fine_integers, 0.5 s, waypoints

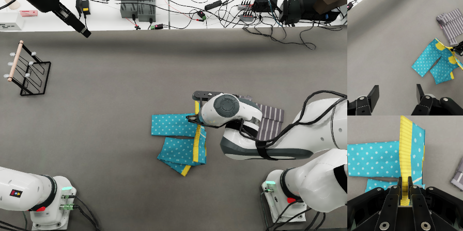R 270 -139 176, 24 9 -97, -3 -99 -10, 12. L 451 264 542, 7 -36 -93, -74 -64 19, 63. Camera -66 -7 1043, 39 -2 -92, -3 -100 1
26997,-13855,17611,-30233,608,-3622,1191,45056,26373,54167,25846,-11319,3071,6318

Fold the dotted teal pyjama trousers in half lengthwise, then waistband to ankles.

27086,-13650,20049,-30166,163,-3735,25,45064,26325,54187,25844,-11293,3101,6270
